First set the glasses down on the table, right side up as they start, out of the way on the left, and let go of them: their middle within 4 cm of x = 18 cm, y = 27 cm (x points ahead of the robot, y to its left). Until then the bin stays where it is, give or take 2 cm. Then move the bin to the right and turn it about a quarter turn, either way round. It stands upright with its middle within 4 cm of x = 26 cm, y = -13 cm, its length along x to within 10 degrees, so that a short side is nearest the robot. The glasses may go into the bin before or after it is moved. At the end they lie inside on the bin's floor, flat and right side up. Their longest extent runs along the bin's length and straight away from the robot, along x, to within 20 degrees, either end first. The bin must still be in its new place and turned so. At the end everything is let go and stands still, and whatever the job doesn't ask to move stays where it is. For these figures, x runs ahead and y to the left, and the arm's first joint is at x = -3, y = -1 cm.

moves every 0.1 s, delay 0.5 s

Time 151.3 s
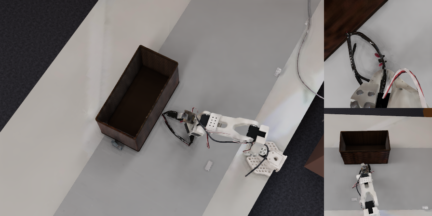C574 R519852335478597509592517537004

R505477497
R503485498
R503493498
R501497499
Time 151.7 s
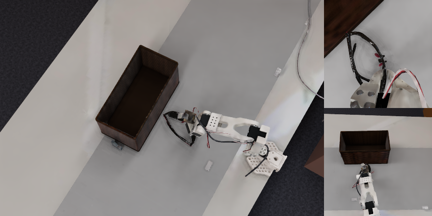C574 R520850335481598508592515536004

hold
hold
R502501499
R502501499
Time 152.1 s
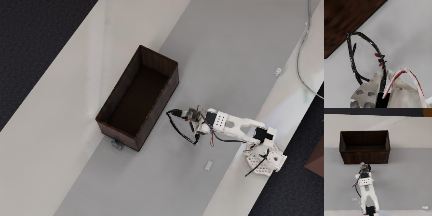C574 R522842334480598508592515537004

hold
hold
R498499495501494500497
R495498491501489500497
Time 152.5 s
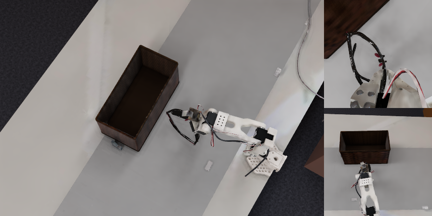C574 R522842334480598508592515537004

R488496482503478501497
R483494476504470501497
R481496471504466500497
R479497469505465500497
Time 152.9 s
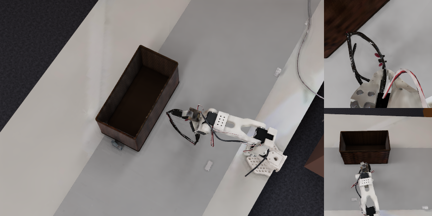C574 R522842334480598508591515539004

R478500466505464500497
R477502464505464501497
R479506461505465501497
R480508459505466502497
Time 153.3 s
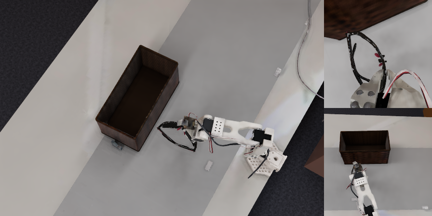C574 R516839324474597505567514573004

R484512461504468502497
R486514463504471503497
R491519468503477502497
R493522471502481503497
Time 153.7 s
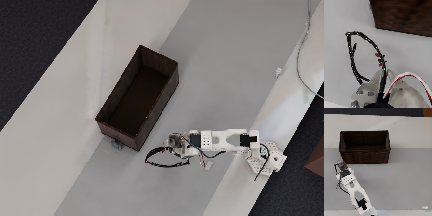C574 R506839309471596499520508598004

R496522482502487501497
R498521490502493499497
R499516496501497498497
R500511497
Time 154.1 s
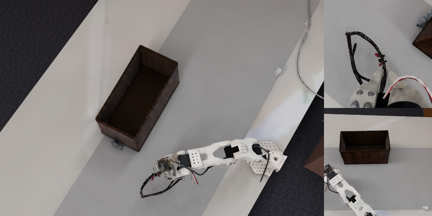C574 R500844295469595492479501598004

R500505498
R501503498
R500502501500500499514
R499502503500501499509
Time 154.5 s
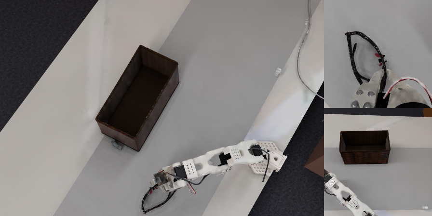C574 R499852290471595491467499594004

R499502502500501499514
R501504502501500498508
R502504501501500499505
R501504501
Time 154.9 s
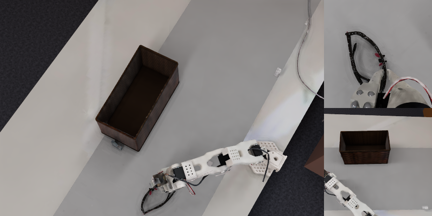C574 R498852290469595490467499594006

R501503501
R500501500
hold
R501502500
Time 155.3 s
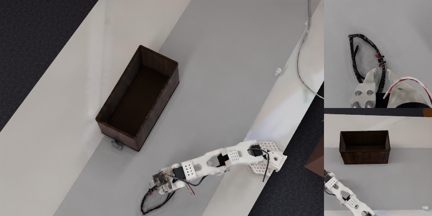C574 R498852290469595490467499594020

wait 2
R501502501
R501502501
hold
R502494501
R503487501500500501500
R502472506498505504500
R502462512496510505500
R498460524494520506506
R496462532491529507506
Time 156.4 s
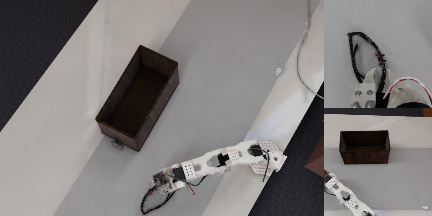C574 R498852290469595490467499594020

R495465538490534508509
R496468540489535509506
R498472541489535509508
R500473541488535509505
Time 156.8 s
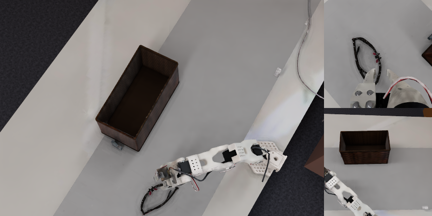C574 R499840293463592490475500597020

R502478542488535508508
R503480542487535509506
R505483542487536509509
R507486542487535509506
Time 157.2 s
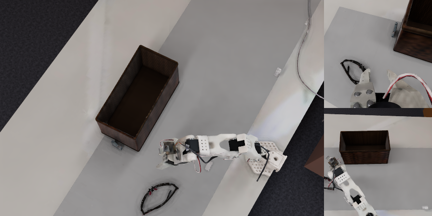C574 R497823311446584498527519594031

R509490543487535509508
R510492543487535509506
R513496542486535508509
R515499541486535508506
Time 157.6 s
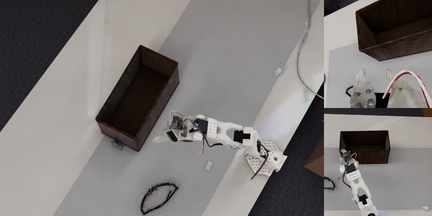C574 R499816328440579511565540564041

R516499539487533508508
R517498537488532509505
R514500527491524507505
R510502518494515504500
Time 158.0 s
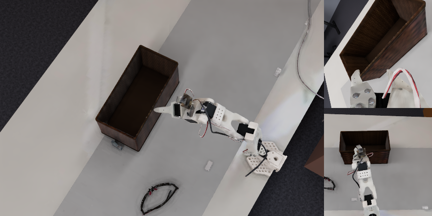C574 R503813345441576526581557515050

R504501509497508502500
R501501504499503501500
R500502502
R501502502
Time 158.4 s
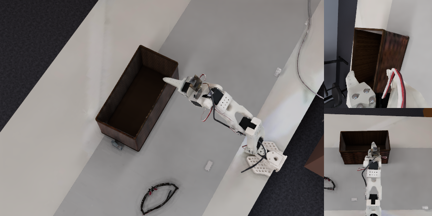C574 R510812359445574538570566472058

R501502502
R501502502
hold
hold
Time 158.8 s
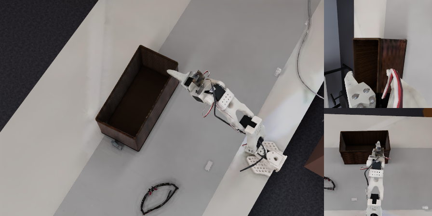C574 R511811361446574540567567467060

hold
hold
hold
hold
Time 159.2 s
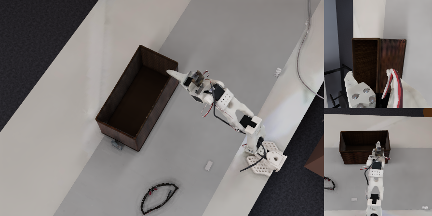C574 R511812361446574540567566467060

hold
hold
R499504501499500499500
R497508502498500498500
